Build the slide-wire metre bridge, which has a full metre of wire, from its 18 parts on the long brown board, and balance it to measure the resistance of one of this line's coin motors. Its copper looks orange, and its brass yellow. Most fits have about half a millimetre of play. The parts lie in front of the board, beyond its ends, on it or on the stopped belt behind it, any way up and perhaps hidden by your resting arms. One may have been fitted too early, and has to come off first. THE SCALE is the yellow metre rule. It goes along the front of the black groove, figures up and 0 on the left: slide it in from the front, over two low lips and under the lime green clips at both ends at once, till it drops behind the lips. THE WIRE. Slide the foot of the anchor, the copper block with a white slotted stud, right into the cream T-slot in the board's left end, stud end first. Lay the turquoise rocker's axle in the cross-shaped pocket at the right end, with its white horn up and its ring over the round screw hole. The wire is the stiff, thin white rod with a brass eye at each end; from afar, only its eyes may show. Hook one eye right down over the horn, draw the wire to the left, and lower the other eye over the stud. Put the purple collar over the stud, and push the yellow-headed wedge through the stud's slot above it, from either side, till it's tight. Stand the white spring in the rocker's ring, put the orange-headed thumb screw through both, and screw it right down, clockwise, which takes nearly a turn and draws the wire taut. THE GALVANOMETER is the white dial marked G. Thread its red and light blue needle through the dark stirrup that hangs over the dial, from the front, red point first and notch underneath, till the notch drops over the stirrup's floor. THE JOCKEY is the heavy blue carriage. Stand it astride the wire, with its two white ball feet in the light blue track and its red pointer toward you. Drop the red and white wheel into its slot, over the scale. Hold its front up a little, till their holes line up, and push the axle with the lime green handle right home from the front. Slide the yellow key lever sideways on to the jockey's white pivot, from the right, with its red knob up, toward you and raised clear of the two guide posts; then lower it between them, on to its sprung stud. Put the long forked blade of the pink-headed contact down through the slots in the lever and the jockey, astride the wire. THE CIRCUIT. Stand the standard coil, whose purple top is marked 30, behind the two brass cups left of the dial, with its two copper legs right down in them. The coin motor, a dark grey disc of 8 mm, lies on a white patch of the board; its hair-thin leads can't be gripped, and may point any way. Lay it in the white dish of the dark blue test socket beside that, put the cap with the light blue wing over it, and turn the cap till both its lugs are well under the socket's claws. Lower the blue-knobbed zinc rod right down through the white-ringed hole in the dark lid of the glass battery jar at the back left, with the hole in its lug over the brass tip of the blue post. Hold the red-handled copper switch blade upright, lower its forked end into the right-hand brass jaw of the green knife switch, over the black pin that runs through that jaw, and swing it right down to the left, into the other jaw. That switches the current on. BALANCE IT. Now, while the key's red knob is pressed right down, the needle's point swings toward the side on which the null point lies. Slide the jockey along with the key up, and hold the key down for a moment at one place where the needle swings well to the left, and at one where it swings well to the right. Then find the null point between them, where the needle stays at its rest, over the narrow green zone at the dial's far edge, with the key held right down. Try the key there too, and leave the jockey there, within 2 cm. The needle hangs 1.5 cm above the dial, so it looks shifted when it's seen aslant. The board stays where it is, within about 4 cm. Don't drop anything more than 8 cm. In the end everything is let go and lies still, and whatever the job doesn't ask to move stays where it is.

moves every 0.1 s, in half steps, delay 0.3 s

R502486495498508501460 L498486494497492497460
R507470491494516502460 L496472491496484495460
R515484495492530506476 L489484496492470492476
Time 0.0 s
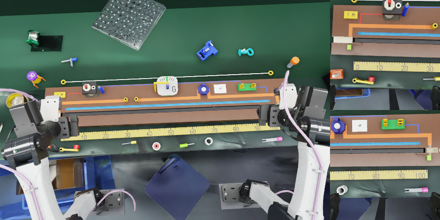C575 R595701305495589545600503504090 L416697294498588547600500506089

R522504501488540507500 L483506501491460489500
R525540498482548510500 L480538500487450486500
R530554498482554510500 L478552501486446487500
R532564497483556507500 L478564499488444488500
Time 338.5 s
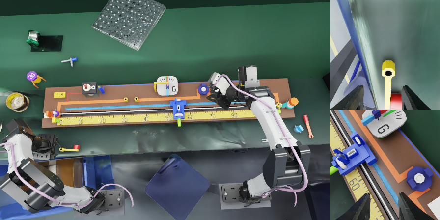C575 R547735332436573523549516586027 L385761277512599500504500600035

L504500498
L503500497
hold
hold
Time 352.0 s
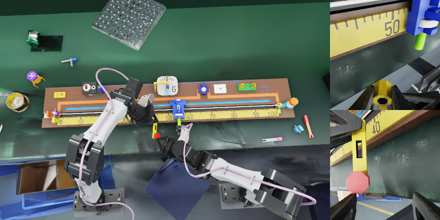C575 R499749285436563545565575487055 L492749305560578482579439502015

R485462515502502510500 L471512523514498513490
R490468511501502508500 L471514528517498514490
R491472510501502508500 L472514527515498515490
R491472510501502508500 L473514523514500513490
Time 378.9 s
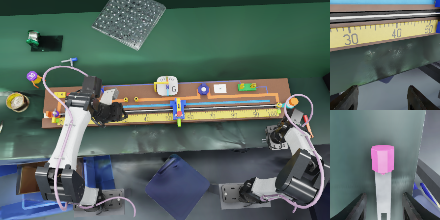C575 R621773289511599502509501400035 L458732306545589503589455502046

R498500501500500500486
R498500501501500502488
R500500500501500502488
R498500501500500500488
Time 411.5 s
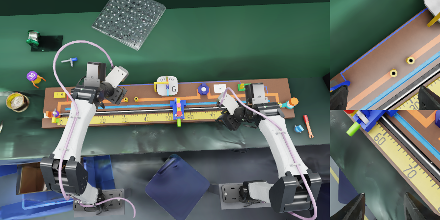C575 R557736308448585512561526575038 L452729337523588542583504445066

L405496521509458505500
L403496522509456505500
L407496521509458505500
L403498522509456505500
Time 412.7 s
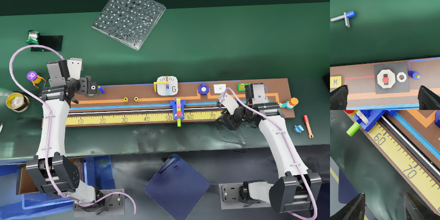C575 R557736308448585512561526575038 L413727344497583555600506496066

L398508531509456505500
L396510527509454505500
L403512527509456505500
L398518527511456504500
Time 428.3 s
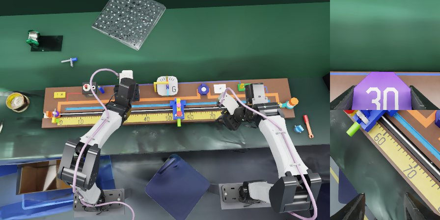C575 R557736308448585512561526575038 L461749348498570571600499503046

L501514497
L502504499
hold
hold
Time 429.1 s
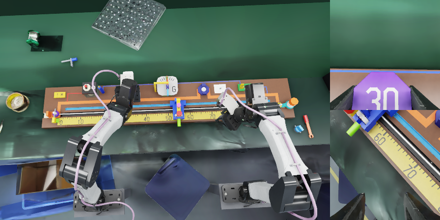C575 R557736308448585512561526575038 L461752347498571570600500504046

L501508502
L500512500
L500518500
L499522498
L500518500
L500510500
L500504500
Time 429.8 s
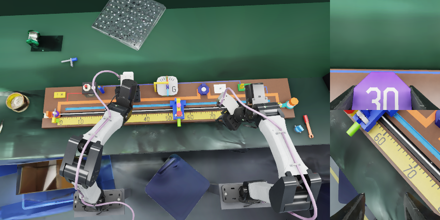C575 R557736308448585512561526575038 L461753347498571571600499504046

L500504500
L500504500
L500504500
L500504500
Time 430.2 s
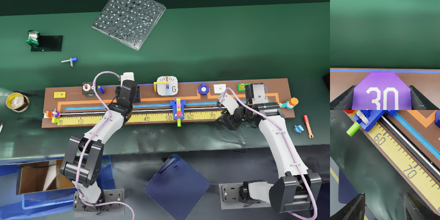C575 R557736308448585512561526575038 L461755347498571571600499504045

L500504500
hold
hold
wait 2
L500504500
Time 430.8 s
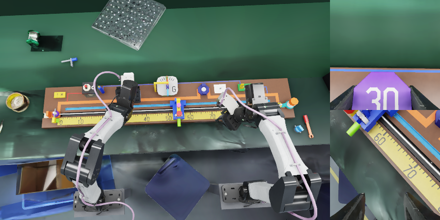C575 R557736308448585512561526575038 L461755347498571570600500504046

L500508500
L500512500
L499514498
L500510500
L500504500
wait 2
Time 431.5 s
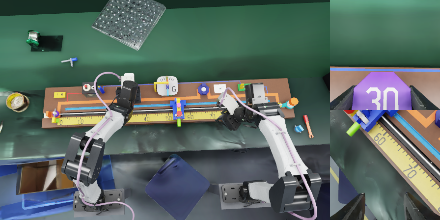C575 R557736308448585512561526575038 L461757347498571570600500504046

hold
L499500498500500500524
L502500499500500500524
L501498497500500500522
L500498496
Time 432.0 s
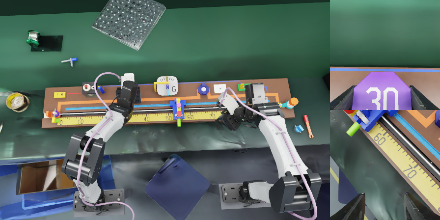C575 R557736308448585512561526575038 L462757347498571570600499504046

L501490487
L500484480
L502462469
L501436462
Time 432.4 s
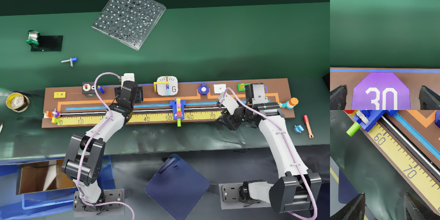C575 R557736308448585512561526575038 L462757347498571571600499504068

L501432471
L500444485
L495474489
L494492487
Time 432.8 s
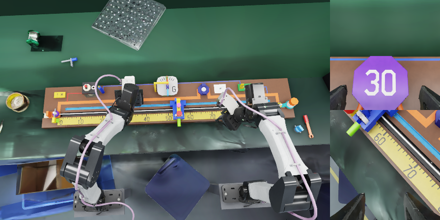C575 R557736308448585512561526575038 L462755344498572570600500503068

L496490491
L496488491
L498486494
L498484496
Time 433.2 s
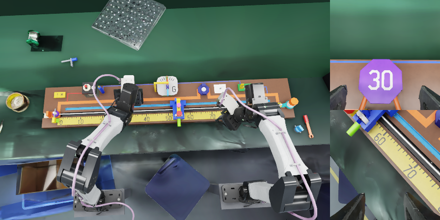C575 R557736308448585512561526575038 L462751343498571571600500503068

L500486500
L501492502
hold
hold
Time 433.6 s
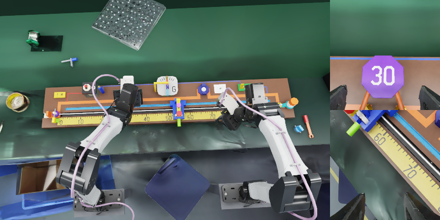C575 R557736308448585512561526575038 L462751342498571570600500504068

hold
R503480501497504497479
R506458504493508494479
R512468528486518487488
R518494547479528481500
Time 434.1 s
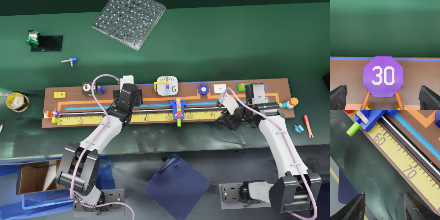C575 R557736308448585512561526575034 L462750342498571570600500504068

R523534553470536476500
R523552553467538473500
R522548556471540473500
R522542562475540472500
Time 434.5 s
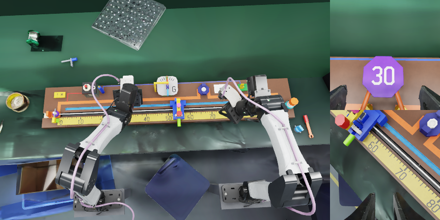C575 R558729313451586515566525571017 L462750342498571570600500504068

R523542564477542471500
R523546564477542471500
R525548563478544468500
R525548563478544468500
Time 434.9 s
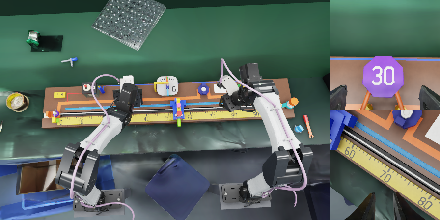C575 R560737322463592510580527553017 L462750342498571570600500504068

R525548563479544467500
R524548561481542467500
R521538534484532474500
R520536526485528476500
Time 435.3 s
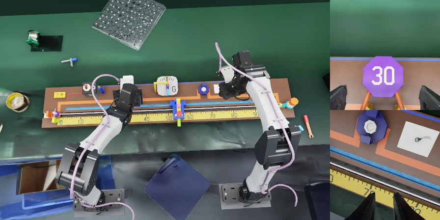C575 R563744336478597507593519531017 L462750342498571570600500504068

R518534521486524478500
R515534530489522479500
R511538521489518481500
R511540504488512483500
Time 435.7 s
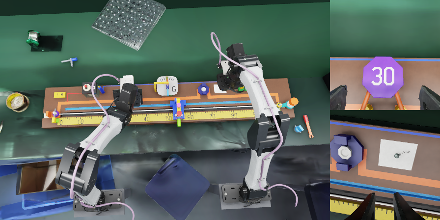C575 R566748345488599504598511514017 L462750342498571570600500504068

R509536496490508487500
R507534495493504490500
R506534498494502492500
R504536500496502491500
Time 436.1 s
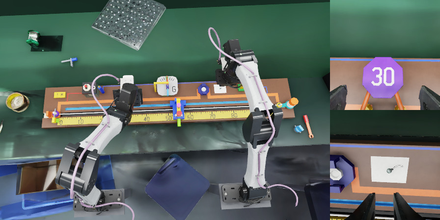C575 R566752349494600503600506506017 L462750342498571570600500504068

R504542498494502492500
R504548498494502492500
R503544497492500492500
R503538497494500492500
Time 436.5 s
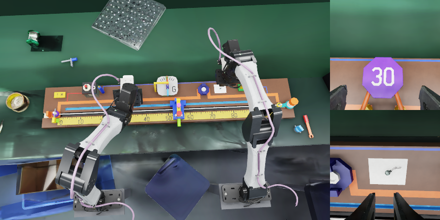C575 R567753350495600503600505504017 L462750342498571570600500504068

R502530495494500492500
R502524495494500492500
R504524494494500492500
R504524494495500493500
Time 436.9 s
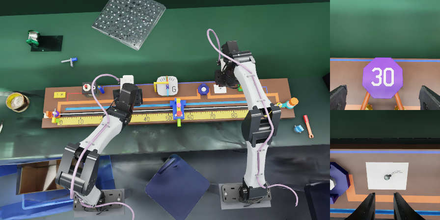C575 R567756350496600502600504504017 L462750342498571571600499504068

R504522494495500493500
R503514497
R501508497
hold
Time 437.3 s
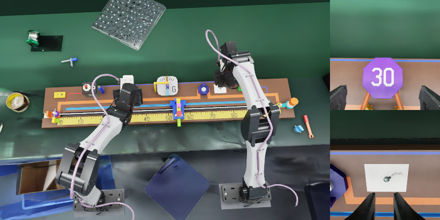C575 R567758350498600501600502503017 L462750342498571571600499504068

hold
hold
hold
R500508500
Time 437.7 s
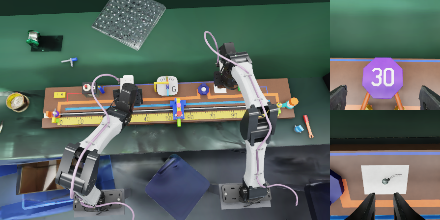C575 R567759350499600500600501503017 L462750342498571571600499504068

R503518501
R502522504
R502522506
R501522508
R502524504
R502520504
R502518506
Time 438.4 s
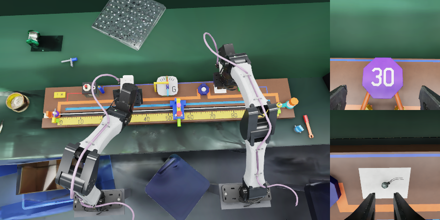C575 R567762349500600499600500503017 L462750342498571571600499504068

R501516508
R501514506
R502512504
R503508501
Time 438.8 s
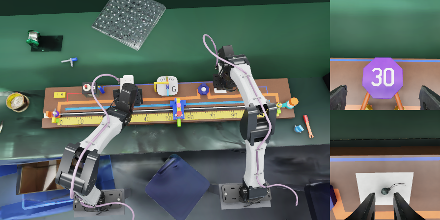C575 R567764349500600499600500503017 L462750342498571571600499504068

R503506501
R503504501
hold
hold
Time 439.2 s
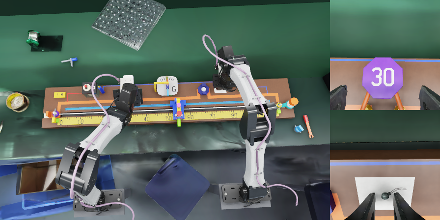C575 R567766350499600500600501503017 L462750342498571570600500504068

hold
hold
R500500500501500502483
R500500500501500502483
R500500500500500500495
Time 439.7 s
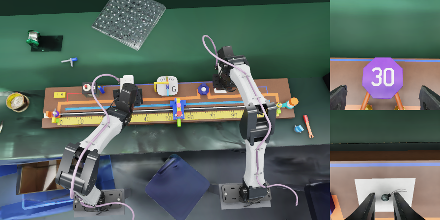C575 R567766350499600500600501503017 L462750342498571570600500504068

R498498501500500500495
R498498501500500500495
R501484497
R501468493
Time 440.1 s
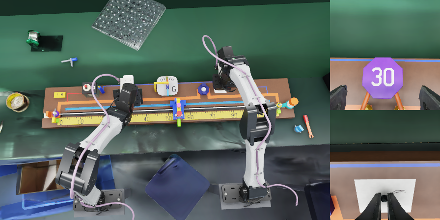C575 R567766350499600500600501503006 L462750342498571570600500504068

R500454496
R499440498
R499442503
R501456502
R502476495
R501482493
R499482498
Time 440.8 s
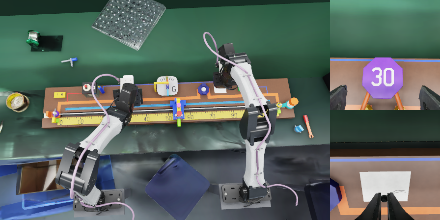C575 R567762350499600500600501503006 L462750342498571570600500504068

R499482498
R500482500
R500482504
R500484504
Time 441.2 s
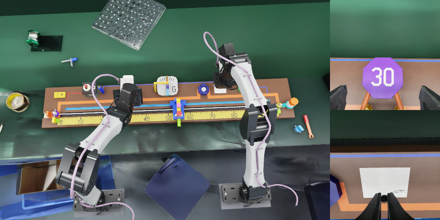C575 R567761349500600499600500503006 L462750342498571570600500504068

R498486505
R499490503
R499490503
R501490502
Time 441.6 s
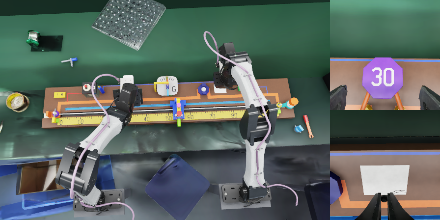C575 R567760349500600499600500503006 L462750342498571570600500504068

R501492502
R499492503
R499494503
hold
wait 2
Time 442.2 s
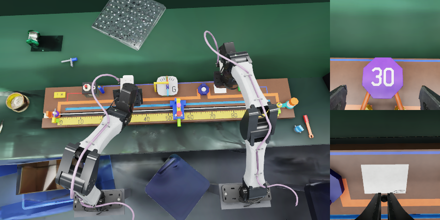C575 R567759350499600500600501503006 L462750342498571570600500504068

R484486494
R468470486
R441466484
R417466484
R422478486
R433496485
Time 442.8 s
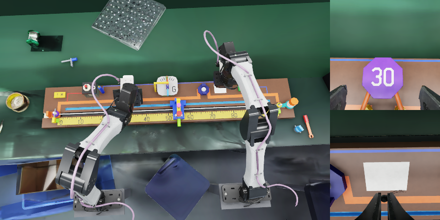C575 R566757349499600500600501503006 L462750342498571570600500504068

R451514486491504499495
R458528490490504498495
R471546489486504497495
R478564485485502496495
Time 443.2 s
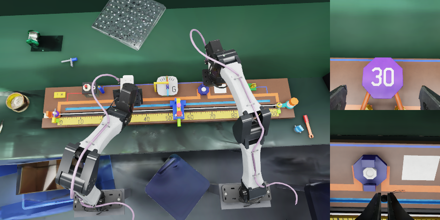C575 R552749349498600505600502506006 L462750342498571570600500504068

R487570486485502496495
R493570490487502495495
R497570493488502497495
R496570495489502496495
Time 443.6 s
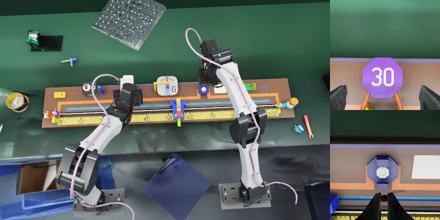C575 R548748349497600506600502505006 L462750342498571570600500504068

R495570493489500496495
R495568493489500496495
R495566493490500498495
R493562494490500498495
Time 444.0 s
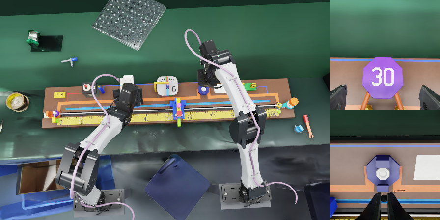C575 R548750348498600505600502504006 L462750342498571570600500504068

R495558493490500498495
R495550493490500498495
R495550493490500498495
R496550491489500496495
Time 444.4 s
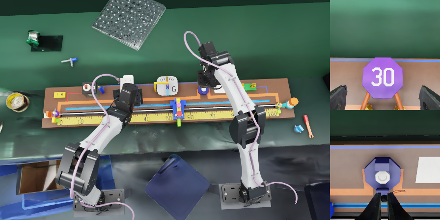C575 R548753348498600504600502504006 L462750342498571570600500504068

R496550491489500496495
R496546491490500498495
R497534493492500497495
R498516496
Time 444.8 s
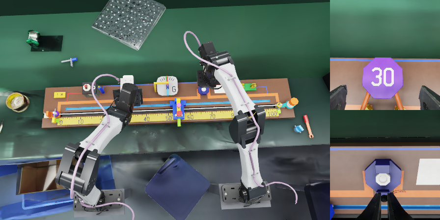C575 R548754349498600504600502504006 L462750342498571570600500504068

hold
R499492503
R499492503
R499492503
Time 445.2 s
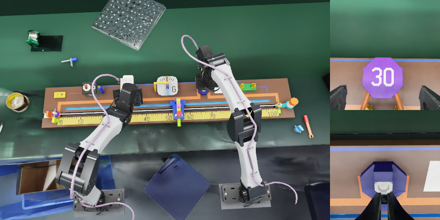C575 R548760347500600499600500504006 L462750342498571570600500504068

R499492503
R499492503
R501494502
R500496500
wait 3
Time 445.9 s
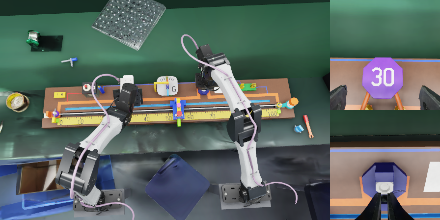C575 R547759348499600500600501503006 L462750342498571570600500504068

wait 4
R500504500
R500510500
R501514502
R501520502
R500526500
R502530499
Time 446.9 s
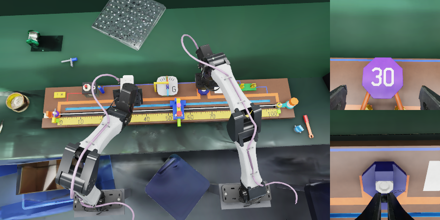C575 R548759348499600500600501503006 L462750342498571570600500504068

R500524500
R501518502
R501514502
R502512499
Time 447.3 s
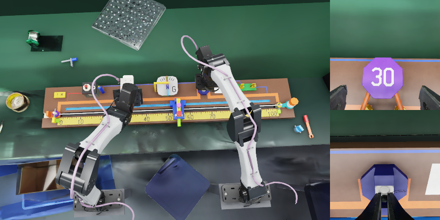C575 R548761348499600500600501503006 L462750342498571570600500504068

R501512497
R501514497
R501510497
R500506500
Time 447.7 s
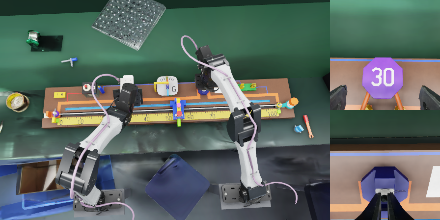C575 R547762348499600500600501503006 L462750342498571570600500504068

hold
hold
hold
hold
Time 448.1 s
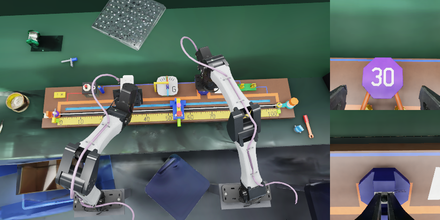C575 R547763348499600500600501503006 L462750342498571570600500504068

hold
R502500499500500500514
R502500499500500500505
R502498499
R499496498
R503486497
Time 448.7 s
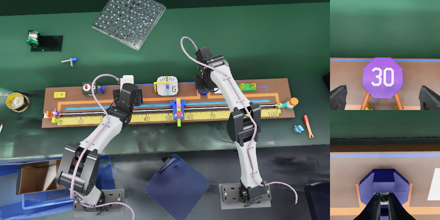C575 R548763348500600500600500503007 L462750342498571570600500504068

R505474491
R504452494
R502430499
R501432502
R501452502
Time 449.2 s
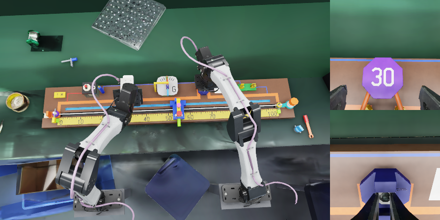C575 R547763348499600500600501504010 L462750342498571570600500504068

R506490489494500496500
R506498489494500496500
R502496495
hold
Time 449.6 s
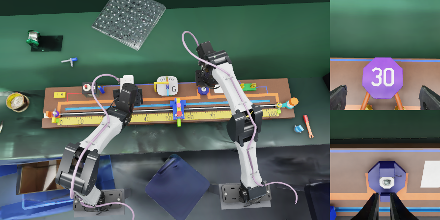C575 R547754349498600502600502504010 L462750342498571570600500504068

hold
hold
hold
hold
